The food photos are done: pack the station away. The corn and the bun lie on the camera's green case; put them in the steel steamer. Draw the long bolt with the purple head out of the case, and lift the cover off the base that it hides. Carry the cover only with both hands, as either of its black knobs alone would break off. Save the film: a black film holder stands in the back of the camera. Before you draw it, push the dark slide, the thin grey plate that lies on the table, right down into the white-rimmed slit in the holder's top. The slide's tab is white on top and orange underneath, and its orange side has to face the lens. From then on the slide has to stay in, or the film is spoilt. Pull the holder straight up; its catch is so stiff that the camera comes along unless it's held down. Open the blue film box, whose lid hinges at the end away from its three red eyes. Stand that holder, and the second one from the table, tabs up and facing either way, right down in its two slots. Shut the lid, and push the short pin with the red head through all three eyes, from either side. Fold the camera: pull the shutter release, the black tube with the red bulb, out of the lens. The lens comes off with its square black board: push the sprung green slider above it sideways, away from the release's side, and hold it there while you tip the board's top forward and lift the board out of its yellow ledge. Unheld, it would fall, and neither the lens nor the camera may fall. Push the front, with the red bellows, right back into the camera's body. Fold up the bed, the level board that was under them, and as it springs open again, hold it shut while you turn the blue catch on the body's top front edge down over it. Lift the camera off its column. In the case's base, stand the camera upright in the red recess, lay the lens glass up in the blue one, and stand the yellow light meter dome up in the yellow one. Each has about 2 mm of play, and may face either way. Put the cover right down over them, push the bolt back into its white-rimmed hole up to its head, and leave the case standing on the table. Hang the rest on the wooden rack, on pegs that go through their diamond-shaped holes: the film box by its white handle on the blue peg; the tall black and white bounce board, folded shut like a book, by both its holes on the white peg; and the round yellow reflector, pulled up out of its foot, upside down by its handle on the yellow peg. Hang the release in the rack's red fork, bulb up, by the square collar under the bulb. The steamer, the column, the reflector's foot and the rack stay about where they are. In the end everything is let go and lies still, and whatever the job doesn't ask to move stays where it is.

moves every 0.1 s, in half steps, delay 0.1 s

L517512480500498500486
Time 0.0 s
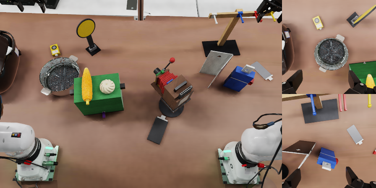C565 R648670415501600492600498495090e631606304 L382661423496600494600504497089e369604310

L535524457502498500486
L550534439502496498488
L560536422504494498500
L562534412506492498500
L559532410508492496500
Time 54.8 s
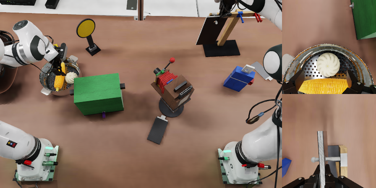C565 R610698451500600500495500600011e623620331 L393744400521598500498501400084e369604309

R498496508
R500496502
R500496498
R500496496
R500496496
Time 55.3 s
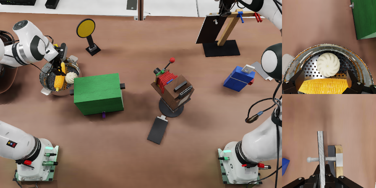C565 R610698453500600500495500600011e622622333 L393744400521598500498501400084e369604309

R500496496
R500496496
R500496496
R500496494
R500498494
R500498494
R500498494
R500498494
R500500496
R500502496
R500504496
R500504496
R500504496498502500516
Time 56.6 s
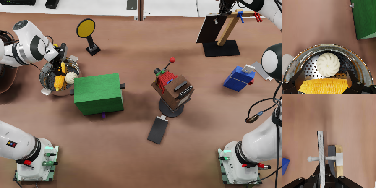C565 R610697453500600500495500600011e623622333 L393744400521598500498501400084e369604309

R500502498498502500516
R500500498500502500516
R500500500500502500507
hold
R498506500
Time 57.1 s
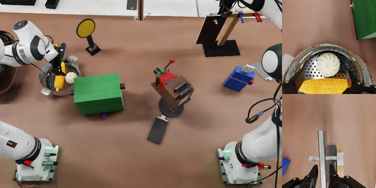C565 R610697453500600500495500600027e623621332 L393744400521598500498501400084e369604309

R498506500
R498506500
R498504502
hold
hold
hold
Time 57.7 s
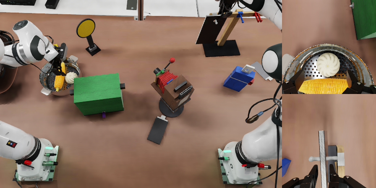C565 R610698452500600500495500600027e623621332 L393744400521598500498501400084e369604309

hold
R498474502
R498444502
R498418502
R498398504
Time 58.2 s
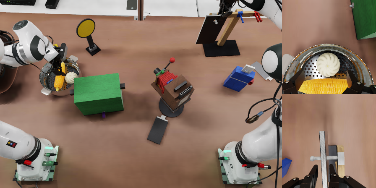C565 R610695452500600499496501600027e623621332 L393744400521598500498501400084e369604309

R482408489494508504529
R467426473488516510529
R449464459480526515529
R441494454478530517516
R455508469482522511500
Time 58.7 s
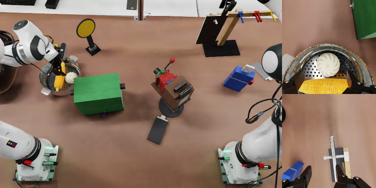C565 R605681445494600492505508600055e622621332 L393744400521598500498501400084e369604309

R455516467482524513500
R449520457478528515500
R461516467484522512500
R457518457482524513500
R450520447478528515500
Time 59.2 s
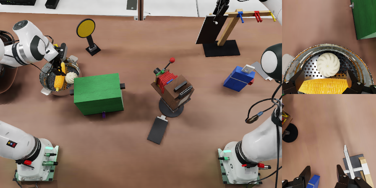C565 R595684438483597482520521596056e622622333 L393744400521598500498501400084e369604309

R463514453482522513500
R460514445480524513500
R454512435478528515500
R464506445484522512500
R460508439482524513500
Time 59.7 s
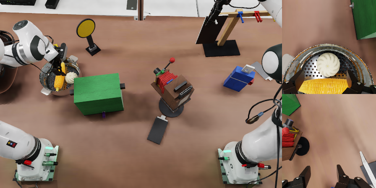C565 R586688430471592473532536588056e622621331 L393744400521598500498501400084e369604309

R454510435480530517500
R465508449486524512500
R462514445484526512500
R454514441482530515500
R463512453486526512500
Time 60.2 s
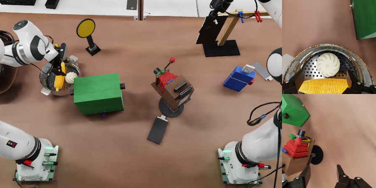C565 R577690420459585467541550576056e623617327 L393744400521598500498501400084e369604309

R460514447484528512500
R452514441482530515500
R465510451488524512500
R460514445486528512500
R454514441482532515500
